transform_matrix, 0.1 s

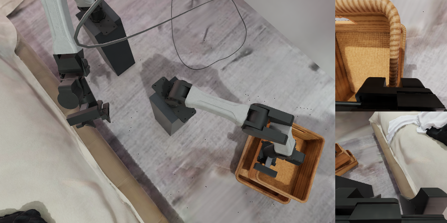R 267 147 476, 26 68 -68, 93 -38 -2, 55. L -228 680 188, 5 10 -99, 39 -92 -7, 6. Camera 172 411 1252, -15 -17 -97, -75 66 0
right matrix: 0.270 0.926 0.264 0.267 0.629 -0.377 0.680 0.147 0.729 -0.018 -0.684 0.476; gripper: 0.055
left matrix: 0.917 0.394 0.055 -0.228 0.387 -0.916 0.103 0.680 0.091 -0.073 -0.993 0.188; gripper: 0.006

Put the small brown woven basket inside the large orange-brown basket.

right matrix: 0.271 0.926 0.264 0.267 0.629 -0.378 0.679 0.147 0.728 -0.018 -0.685 0.476; gripper: 0.054
left matrix: 0.920 0.388 0.059 -0.219 0.382 -0.920 0.085 0.663 0.087 -0.056 -0.995 0.144; gripper: 0.000
